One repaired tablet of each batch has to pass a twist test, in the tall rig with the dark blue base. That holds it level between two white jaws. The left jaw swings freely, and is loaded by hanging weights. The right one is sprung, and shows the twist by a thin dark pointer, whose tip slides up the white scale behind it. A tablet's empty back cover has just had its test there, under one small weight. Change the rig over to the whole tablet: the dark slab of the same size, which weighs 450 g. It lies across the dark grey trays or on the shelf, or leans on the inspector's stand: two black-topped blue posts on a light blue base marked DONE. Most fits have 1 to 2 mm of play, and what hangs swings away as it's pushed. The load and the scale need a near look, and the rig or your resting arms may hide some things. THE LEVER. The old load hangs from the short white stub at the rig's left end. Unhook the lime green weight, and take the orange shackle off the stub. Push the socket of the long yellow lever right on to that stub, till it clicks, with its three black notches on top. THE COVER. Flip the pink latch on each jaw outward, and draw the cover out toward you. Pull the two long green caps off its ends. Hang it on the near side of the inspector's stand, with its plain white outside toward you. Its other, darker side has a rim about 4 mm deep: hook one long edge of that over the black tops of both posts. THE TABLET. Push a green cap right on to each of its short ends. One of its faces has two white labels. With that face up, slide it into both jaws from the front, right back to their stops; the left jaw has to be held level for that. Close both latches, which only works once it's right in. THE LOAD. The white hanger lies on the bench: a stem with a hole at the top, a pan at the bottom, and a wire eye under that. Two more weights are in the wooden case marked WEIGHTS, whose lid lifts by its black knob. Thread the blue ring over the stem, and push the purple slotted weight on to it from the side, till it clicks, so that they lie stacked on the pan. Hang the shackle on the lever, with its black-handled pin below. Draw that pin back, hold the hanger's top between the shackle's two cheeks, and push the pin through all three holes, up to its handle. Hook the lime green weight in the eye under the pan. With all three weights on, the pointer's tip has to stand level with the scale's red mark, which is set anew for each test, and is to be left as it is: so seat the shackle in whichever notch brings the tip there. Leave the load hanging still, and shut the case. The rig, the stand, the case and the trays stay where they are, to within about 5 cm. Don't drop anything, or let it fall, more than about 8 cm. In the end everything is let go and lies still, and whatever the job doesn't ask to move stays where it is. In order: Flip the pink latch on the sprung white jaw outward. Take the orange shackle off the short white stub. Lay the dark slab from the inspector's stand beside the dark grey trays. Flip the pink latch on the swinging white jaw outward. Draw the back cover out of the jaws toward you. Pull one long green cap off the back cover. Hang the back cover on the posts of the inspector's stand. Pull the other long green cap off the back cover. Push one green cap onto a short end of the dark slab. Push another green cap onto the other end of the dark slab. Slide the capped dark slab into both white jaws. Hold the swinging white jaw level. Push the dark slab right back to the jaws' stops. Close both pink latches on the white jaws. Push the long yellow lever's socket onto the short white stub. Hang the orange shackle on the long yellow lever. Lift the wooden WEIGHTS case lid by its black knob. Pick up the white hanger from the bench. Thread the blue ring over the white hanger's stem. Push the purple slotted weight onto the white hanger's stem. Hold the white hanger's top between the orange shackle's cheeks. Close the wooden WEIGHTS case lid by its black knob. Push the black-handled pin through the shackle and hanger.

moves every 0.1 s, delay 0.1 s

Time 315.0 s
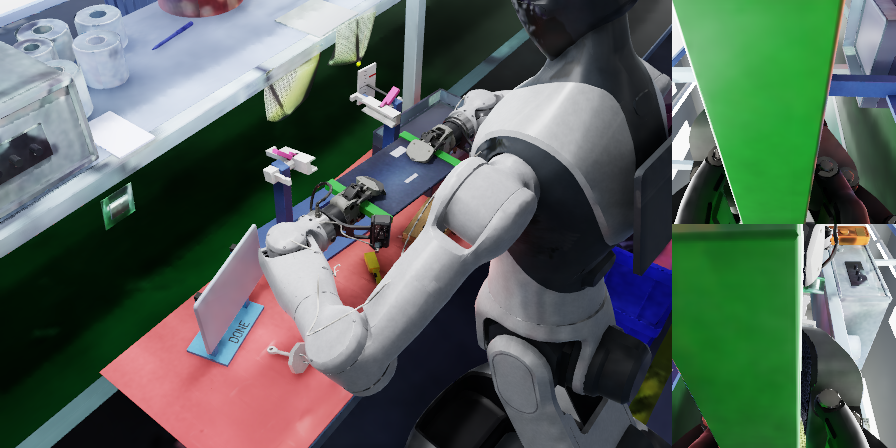C544 R538715519431501427498400500012e660706558 L519714500573497569502600502013e501695385

R498497495 L504499502
R498497495 L505499503
R498497495 L505499502
R498497494 L505499501
R498497494499499501514 L506499501
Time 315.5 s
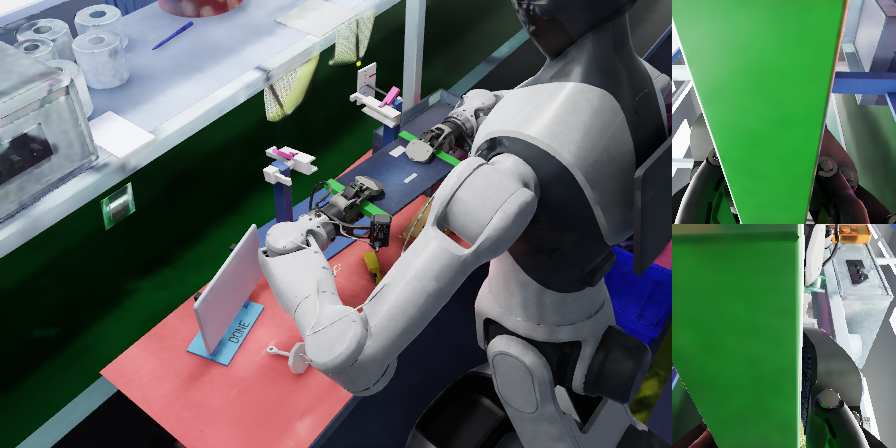C544 R538715519431502428498400500012e660706558 L519714500572497569502600502012e501695385

R499497494 L506499501
R499497494499499501494 L506498501
R499497494499499501487 L506498501
R500496494499499501491 L506498501
R500496494 L506498501
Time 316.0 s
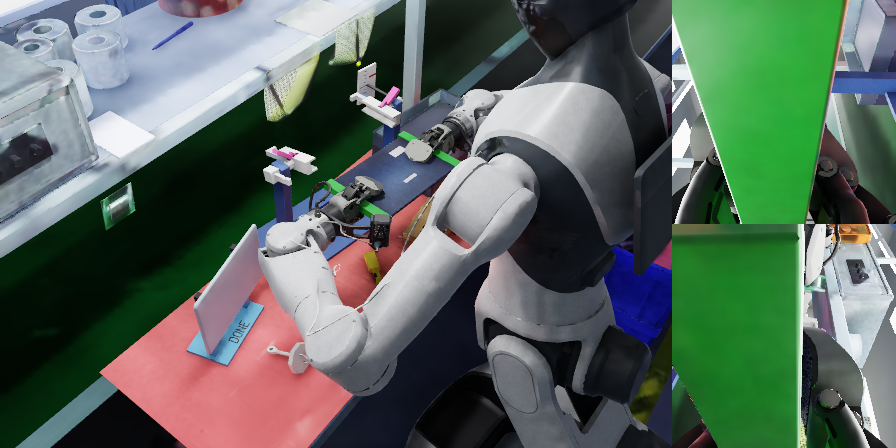C544 R538716519431502428498400500012e660706558 L519715500572497569502600502012e501695385

R500496494 L506498501
R500496494 L506498501
R501496496 L505498500
R502496497 L504498499
R503496498 L503499498
R503497499 L501499497
R502497500 L500500498
